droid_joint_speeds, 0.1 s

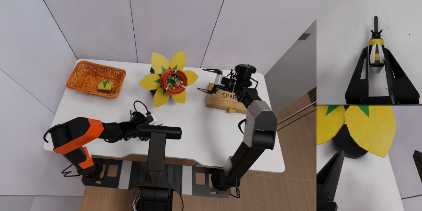R joints -1 105 -76 2 66 -64, 408 -181 204, 35 91 -24, 84 -19 50, 88. L joints -57 95 -33 -20 2 2, 207 32 34, 39 -58 -71, -83 -56 -1, 19. Camera -106 -4 889, 46 2 -89, 8 -100 1

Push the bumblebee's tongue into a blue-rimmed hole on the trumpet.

[-0.08, -0.31, 0.71, -0.99, -0.35, 0.98, 0.08, 0.01, 0.01, 0.04, -0.04, -0.02, 0.00, 0.95]
